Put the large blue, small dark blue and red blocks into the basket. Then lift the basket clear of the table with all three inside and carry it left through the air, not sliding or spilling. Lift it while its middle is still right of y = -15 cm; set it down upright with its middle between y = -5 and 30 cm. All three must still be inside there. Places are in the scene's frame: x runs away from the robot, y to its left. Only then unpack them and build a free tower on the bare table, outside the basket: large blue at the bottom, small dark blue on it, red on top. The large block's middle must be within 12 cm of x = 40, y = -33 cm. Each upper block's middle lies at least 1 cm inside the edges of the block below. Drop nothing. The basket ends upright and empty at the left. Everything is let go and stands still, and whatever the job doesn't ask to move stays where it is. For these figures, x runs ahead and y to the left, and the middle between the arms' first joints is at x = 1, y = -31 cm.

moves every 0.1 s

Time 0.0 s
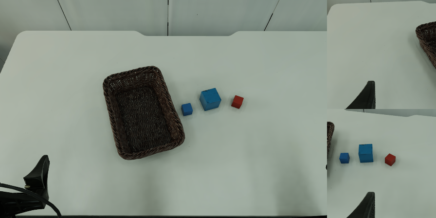C561 R589600279479550584597503522100 L441597277496551586600504503100

R506503514494505501500
R513506527488510501500
R520510548482516501493
R525510563481520499493
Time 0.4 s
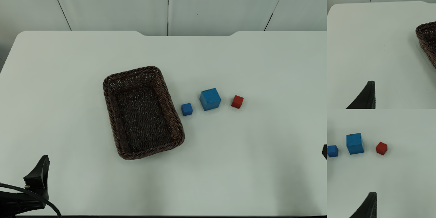C561 R591604286486561578599506513097 L441597277496551586600504503100

R518512573484517497493
R509514577486512496500
R492519575490505496494
R479522572492499496500
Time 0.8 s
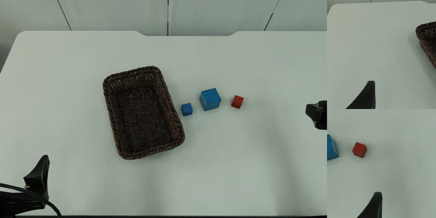C561 R593612311500579562600502497087 L441597277496551586600504503100

R465527565495494497495
R457530559496491498500
R449534551496490499500
R445535545497489499500
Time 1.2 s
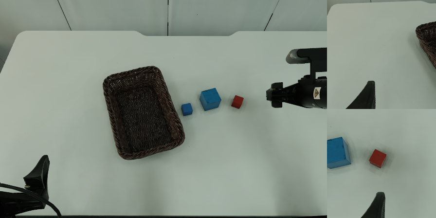C561 R579624328498584554600499506084 L441597277496551586600504503100

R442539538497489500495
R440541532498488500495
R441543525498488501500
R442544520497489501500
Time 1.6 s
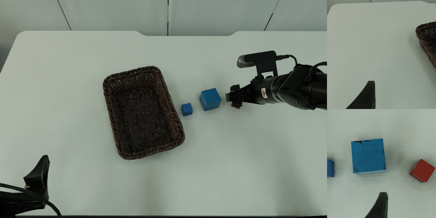C561 R560639337492587548598498519079 L441597277496551586600504503100

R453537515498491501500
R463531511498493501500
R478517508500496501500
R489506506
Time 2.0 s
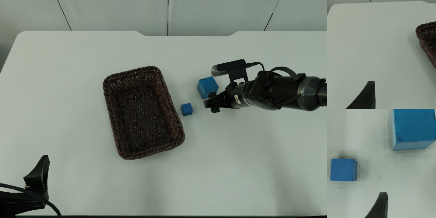C561 R549649339489589545597499526079 L441597277496551586600504503100

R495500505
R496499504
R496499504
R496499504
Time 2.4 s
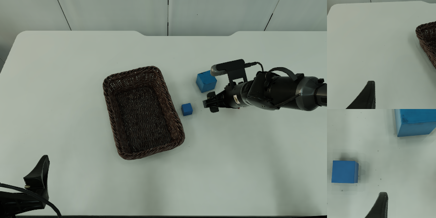C561 R549649339488588545597499526079 L441597277496551586600504503100

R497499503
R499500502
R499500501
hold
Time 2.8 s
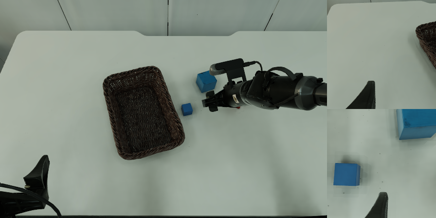C561 R548649340488588546596500526079 L441597277496551586600504503100

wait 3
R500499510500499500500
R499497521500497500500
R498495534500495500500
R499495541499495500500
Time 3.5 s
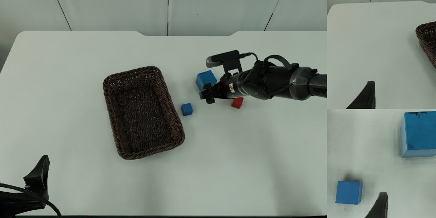C561 R545648348485587546595501531079 L441597277496551586600504503100

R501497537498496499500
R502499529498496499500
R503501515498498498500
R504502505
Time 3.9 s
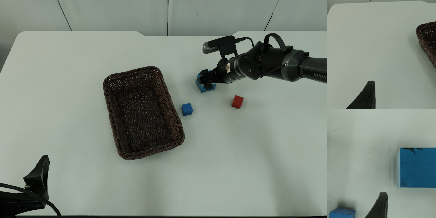C561 R544647358483587546594500535079 L441597277496551586600504503100

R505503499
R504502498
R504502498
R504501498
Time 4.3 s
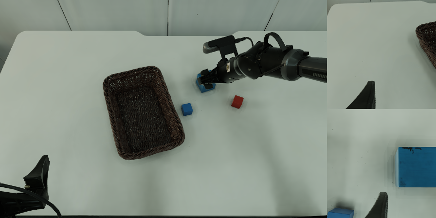C561 R545647358484588545594500534079 L441597277496551586600504503100

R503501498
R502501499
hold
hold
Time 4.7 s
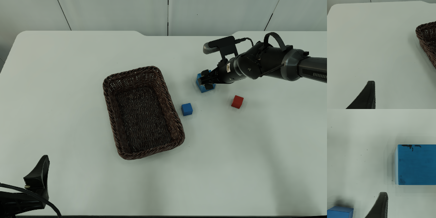C561 R545647357484588544594500534079 L441597277496551586600504503100

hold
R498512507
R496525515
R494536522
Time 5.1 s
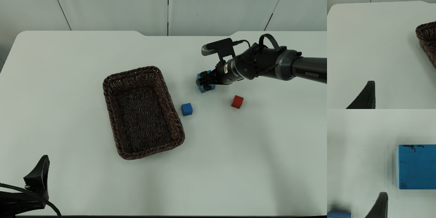C561 R545653359485589543594500534079 L441597277496551586600504503100

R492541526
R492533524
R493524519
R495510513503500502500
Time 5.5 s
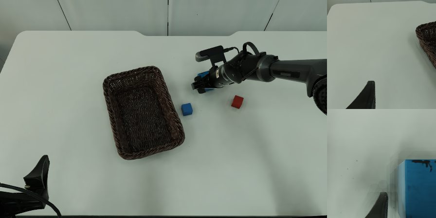C561 R543664365485590542594499534079 L441597277496551586600504503100

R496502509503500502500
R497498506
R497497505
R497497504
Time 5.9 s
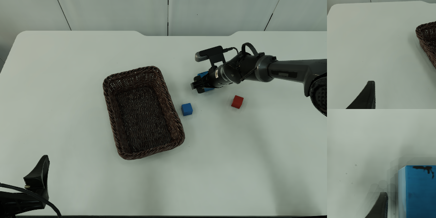C561 R543665366485589543594500534079 L441597277496551586600504503100

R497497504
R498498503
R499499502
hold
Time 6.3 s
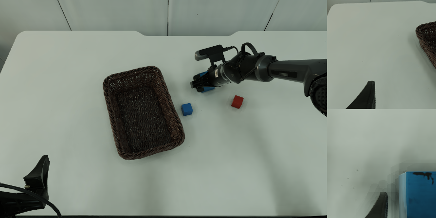C561 R542665367484588544594500534079 L441597277496551586600504503100

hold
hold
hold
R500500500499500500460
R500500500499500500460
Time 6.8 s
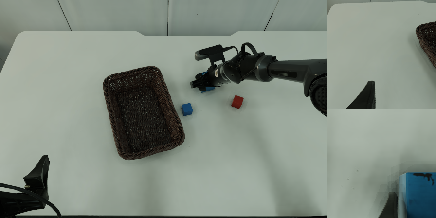C561 R542665367484588544594500534064 L441597277496551586600504503100

R500500500499501500460
R501501499499501500460
R501501498499501500460
R501501498499500499460
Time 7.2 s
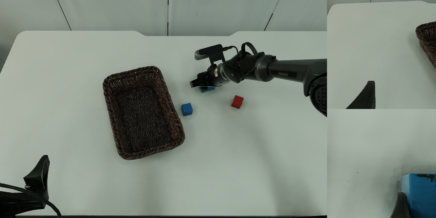C561 R542665367483588544594501534050 L441597277496551586600504503100

R500486498
R501471498
R499453499
R496437502
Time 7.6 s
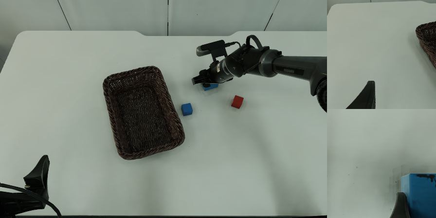C561 R543658366486590542595500532050 L441597277496551586600504503100

R484441499503500501490
R472451493
R452469483
R440480477501501500490
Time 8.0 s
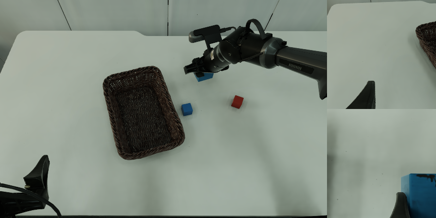C561 R536645365485589543595500532050 L441597277496551586600504503100

R432486474
R429491474
R430495474501502500490
R431496474
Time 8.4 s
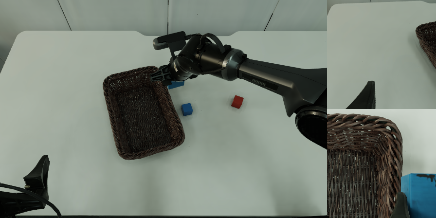C561 R512642355485589543595500532050 L441597277496551586600504503100

R433496474
R434497475
R448507480502502499490
R461516484
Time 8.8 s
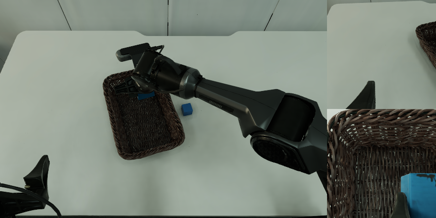C561 R488644345486589544595500531050 L441597277495551586600504503100

R479531492
R491541498
R497537501
R497530502
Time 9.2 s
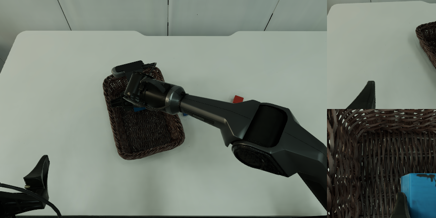C561 R486657343489589543596498528050 L441597277495551586600504503100

R497515503
R496503503502499502490
R497497503502499502490
R498497503
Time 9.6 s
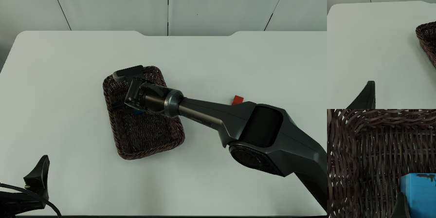C561 R485660343489589544596498529050 L441597277495551586600504503100

R498497503
R498497502
R499497502
R499497501
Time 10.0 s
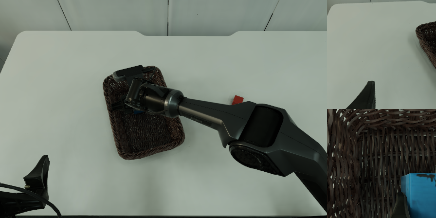C561 R485660343488589544596499529050 L441597277495551586600504503100

R500497501
R500497501
R500497500
R500497500
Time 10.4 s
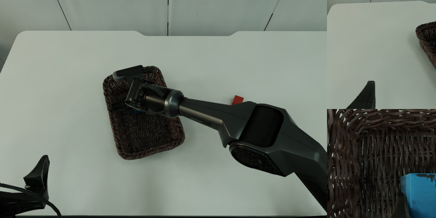C561 R485660343488589545596499529050 L441597277495551586600504503100

R499498500
R499498501
hold
hold
R499499500501500500519
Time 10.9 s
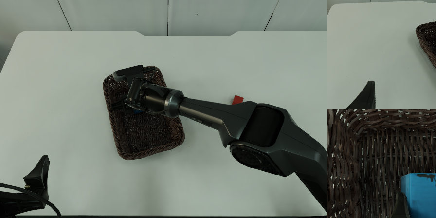C561 R485660343488589545596499529051 L441597277495551586600504503100

R499499500500500500519
R499499500500500500515
hold
R500502499
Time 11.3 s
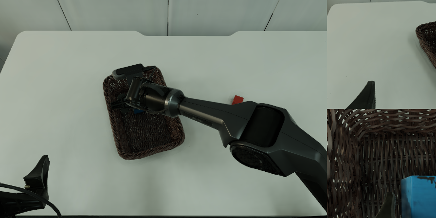C561 R485659344487588546596499529068 L441597277495551586600504503100

R501502498
R501502498
R501488498
R501474498500498499500
R505470498499489499500
R508472499499480499500
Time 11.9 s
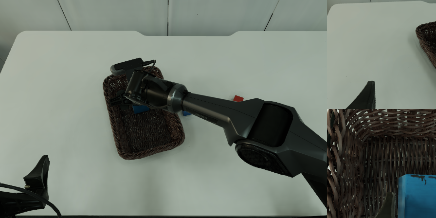C561 R485652343485588544594499535068 L441597277495551586600504503100

R527480498499469498500
R545488499499462498500
R557494500499458498494
R558495500499456499494
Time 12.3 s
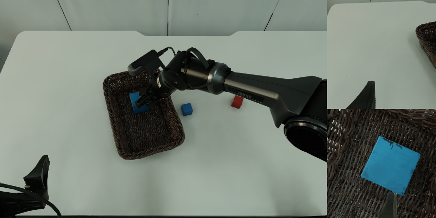C561 R500647343471590531572499570064 L441597277495551586600504503100

R556495498500456499494
R555495497500455499500
R556497495500455499500
R557500492498454499500
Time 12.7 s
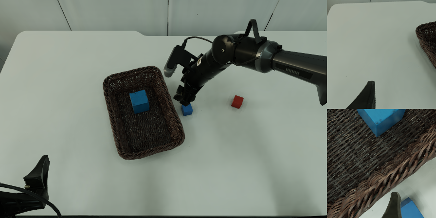C561 R519644345460591513530499595060 L441597277495551586600504503100

R547508491497457499495
R536514491497461499495
R521519493498468499500
R510523492497472499500
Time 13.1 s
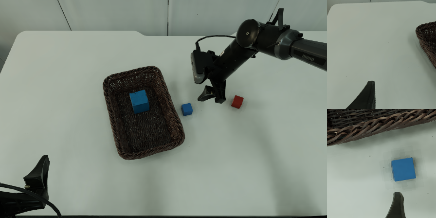C561 R530646345459591498493500600055 L441597277495551586600504503100

R503518493497483500500
R501511494497491500500
R500506496497497500500
R500504497
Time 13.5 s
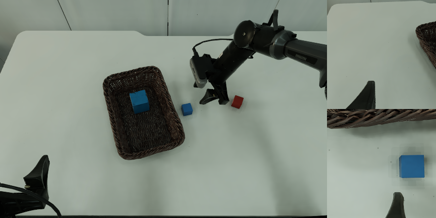C561 R531649344461591491478500598055 L441597277495551586600504503100

R500505497
R501506496
R500505497
R500502498
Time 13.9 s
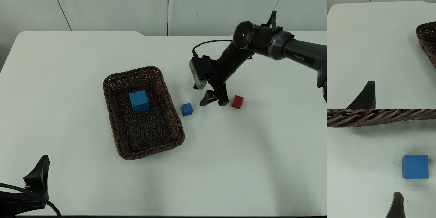C561 R531651343461591489478502597055 L441597277495551586600504503100

hold
hold
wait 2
R494512499
R488524498
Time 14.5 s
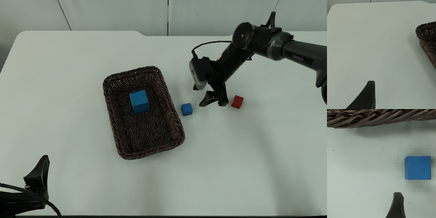C561 R531651343461591488477503597055 L441597277495551586600504503100

R482537498
R478544497
R481538496
R485530496
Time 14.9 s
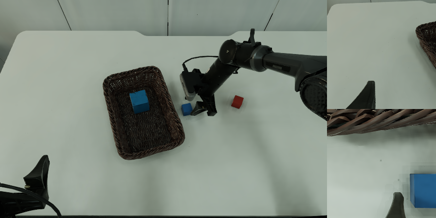C561 R525664342461591487478504597055 L441597277495551586600504503100

R492516499
R496507499
R498503499
R498502499
R498502499
R498502499
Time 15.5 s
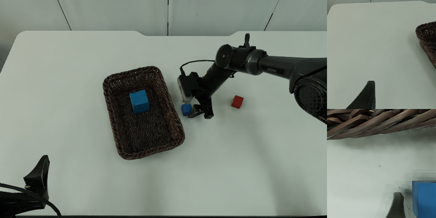C561 R524667341461591487478504597055 L441597277495551586600504503100

R499502499
hold
hold
hold
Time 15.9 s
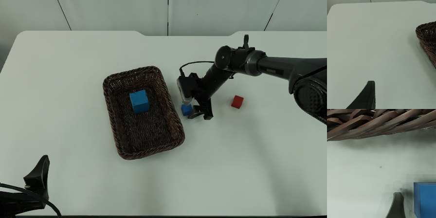C561 R523668341461591488478504597055 L441597277495551586600504503100

hold
R500499500501500500460
R500500500501500500460
R500499500500500500460
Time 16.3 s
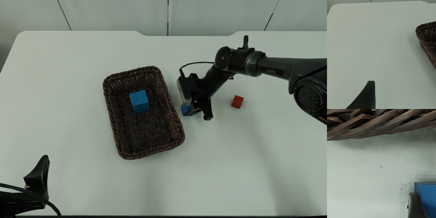C561 R523668341461591488478503597029 L441597277495551586600504503100

R500498501500500501472
R500498501500500501472
R500499502501500500472
R500483502
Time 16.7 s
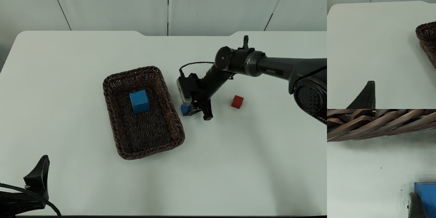C561 R523668341461591488477503597029 L441597277495551586600504503100

R500468501
R499447501500506500490
R498434500500511500490
R490438497499522500490
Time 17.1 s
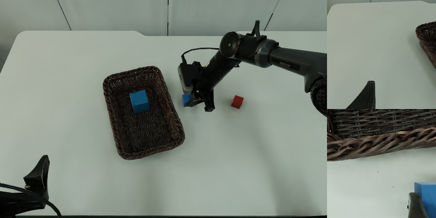C561 R522652342459591493486501599029 L441597277495551586600504503100

R483447494499531500490
R468463489498539499490
R458474486499542499490
R448480485500545500490
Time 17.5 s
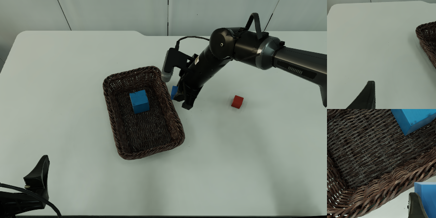C561 R512639337462592508526503596029 L441597277495551586600504503100

R445482484500545500490
R447485487501545501490
R450487491502544501490
R463502494501541500490
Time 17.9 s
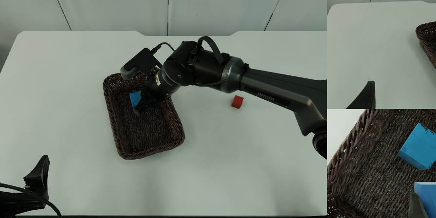C561 R494634330470592526568502573029 L441597277495551586600504503100

R475513495500538499490
R488532499500539498490
R495544502500541498490
R500555503501530498490
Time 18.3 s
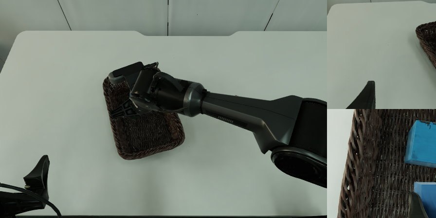C561 R488645328485592535592500538029 L441597277495551586600504503100

R503560504501517499490
R502550505502506499490
R500539504
R500521505
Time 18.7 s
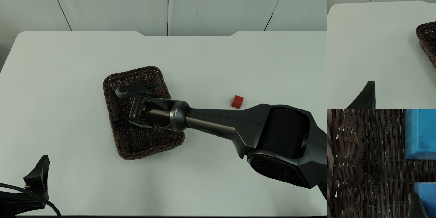C561 R489661327490592537596499529029 L441597277495551586600504503100

R500508505
R500502504
R501502504
R501502504
